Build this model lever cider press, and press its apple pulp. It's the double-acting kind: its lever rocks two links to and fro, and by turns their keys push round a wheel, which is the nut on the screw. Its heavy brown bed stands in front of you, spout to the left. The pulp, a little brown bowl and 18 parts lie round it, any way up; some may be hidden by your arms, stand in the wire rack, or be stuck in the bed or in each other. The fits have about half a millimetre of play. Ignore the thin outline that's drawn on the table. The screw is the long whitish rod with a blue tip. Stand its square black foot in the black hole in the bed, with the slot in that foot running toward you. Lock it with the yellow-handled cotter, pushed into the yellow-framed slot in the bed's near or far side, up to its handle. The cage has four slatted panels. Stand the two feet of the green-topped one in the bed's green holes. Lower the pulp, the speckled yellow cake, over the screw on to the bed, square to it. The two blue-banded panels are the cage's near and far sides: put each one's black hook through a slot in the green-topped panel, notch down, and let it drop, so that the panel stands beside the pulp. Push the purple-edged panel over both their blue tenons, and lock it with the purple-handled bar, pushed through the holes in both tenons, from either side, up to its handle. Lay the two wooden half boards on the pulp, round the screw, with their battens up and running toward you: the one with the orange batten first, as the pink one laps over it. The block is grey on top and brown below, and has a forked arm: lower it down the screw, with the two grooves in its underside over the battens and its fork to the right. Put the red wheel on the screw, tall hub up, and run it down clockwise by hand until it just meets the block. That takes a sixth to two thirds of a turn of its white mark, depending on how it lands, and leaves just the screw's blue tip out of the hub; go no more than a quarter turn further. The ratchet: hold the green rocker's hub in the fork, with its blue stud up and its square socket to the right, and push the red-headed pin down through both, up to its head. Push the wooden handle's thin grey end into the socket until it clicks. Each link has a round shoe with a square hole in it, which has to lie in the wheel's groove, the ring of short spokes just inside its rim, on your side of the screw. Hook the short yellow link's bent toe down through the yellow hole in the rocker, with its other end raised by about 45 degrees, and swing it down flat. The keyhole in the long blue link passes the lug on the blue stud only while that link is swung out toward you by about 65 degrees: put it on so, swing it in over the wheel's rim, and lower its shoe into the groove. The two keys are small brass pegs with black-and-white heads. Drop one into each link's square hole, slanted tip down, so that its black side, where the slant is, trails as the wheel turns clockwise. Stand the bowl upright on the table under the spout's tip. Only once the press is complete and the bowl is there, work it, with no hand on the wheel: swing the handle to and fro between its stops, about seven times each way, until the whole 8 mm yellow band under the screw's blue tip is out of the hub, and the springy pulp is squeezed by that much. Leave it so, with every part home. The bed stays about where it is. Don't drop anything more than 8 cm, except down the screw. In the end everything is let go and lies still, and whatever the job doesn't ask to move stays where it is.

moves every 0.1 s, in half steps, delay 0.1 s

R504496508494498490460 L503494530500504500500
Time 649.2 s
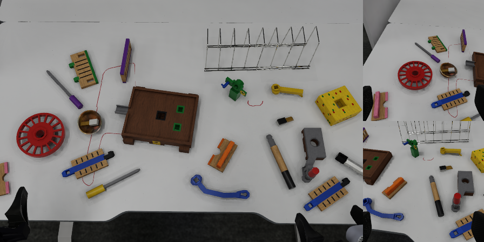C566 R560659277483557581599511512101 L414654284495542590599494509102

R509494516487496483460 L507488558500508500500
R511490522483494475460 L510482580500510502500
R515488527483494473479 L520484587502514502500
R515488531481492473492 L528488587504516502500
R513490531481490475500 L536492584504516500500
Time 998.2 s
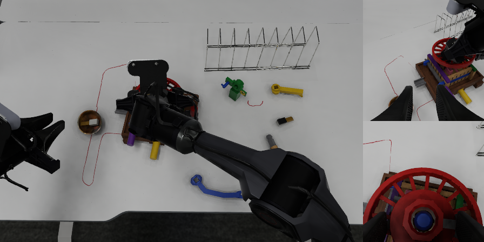C566 R481682349501582557600495506069 L436657321552545573583495444023

R496478502502448502500
R496478502504448502500
R496478502504448502500
R496478502504450502500
R496476502504450502500
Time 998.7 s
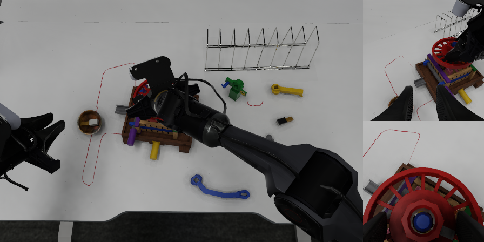C566 R481682348479583551590496544069 L436657321552545573583495444023

R496476502506450502500
R496476500506448502500
R496474500506448504500
R496474500504448504500
R494474500504448504500
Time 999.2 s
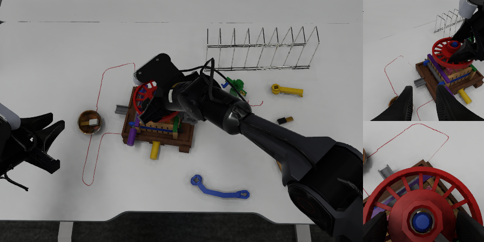C566 R481683347464584541571496570069 L436657321552545573583495444023

R494474500504448502500
R494478498504448502500
R494484496502448502500
R496488494502446500500
R496488492500446500500
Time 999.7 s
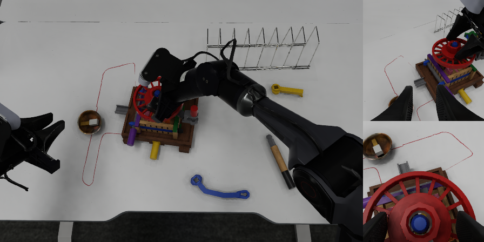C566 R481681347451583527543496590069 L436657321552545573583495444023

R496488492500446502500
R496490492500446502500
R496490492500462502500
R496488492500478502500
R498486494500490502500
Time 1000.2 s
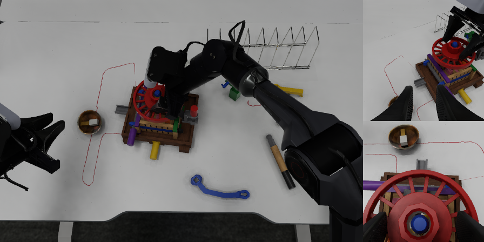C566 R482681346445583510512496599069 L436657321552545573583495444023

R498486494500494504500
R498486496
R498486496
R498488496
R498490498
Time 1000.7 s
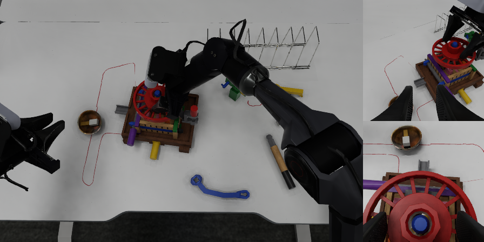C566 R481681346444582509511496599069 L436657321552545573583495444023

R498492500
R500494500
R500494500
R500496500
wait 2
R500496500500512496500
R500496498500522494500
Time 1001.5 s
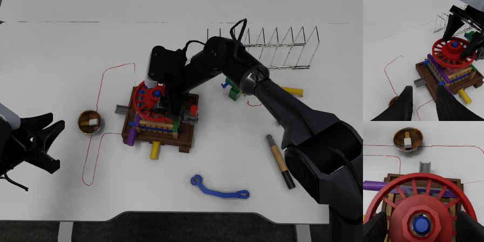C566 R481680346444582509511496599069 L436657321552545573583495444023

R504498498498530492500
R502502500500532492500
R500506502500522494500
R500506504502512496500
R500506502504506496500
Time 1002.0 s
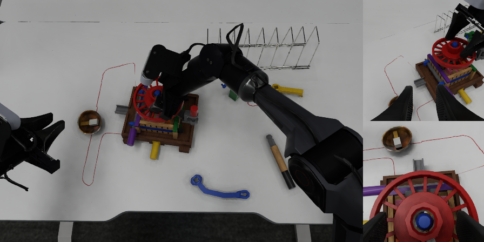C566 R482679345449584516527498596069 L436657321552545573583495444023

R500504502
R498504502
R498504502
hold
hold
